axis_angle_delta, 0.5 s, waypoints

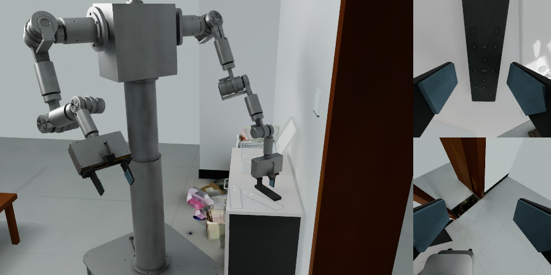R 544 -388 377, 75 2 -66, 1 -100 -1, 82. L 380 440 31, 0 0 -100, -18 -98 0, 64. Base. Camera 1402 -768 845, -73 60 -34, 64 77 0

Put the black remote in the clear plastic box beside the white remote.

right position: 0.0 0.0 0.1
left position: 0.0 0.0 -1.2; gripper: 6.5
base: 0.0 0.0 0.0
